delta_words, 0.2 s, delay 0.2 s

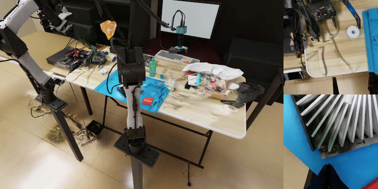R -66 676 724, -1 99 12, 91 -3 41, 3. L -442 385 978, 26 87 42, 84 1 -54, 94. Camera 702, 0 66 75, 100 0 0

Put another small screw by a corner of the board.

R down 17 near 6 tipnear 3 tipright 1 close 3 L right 0 tipaway 0 open 1
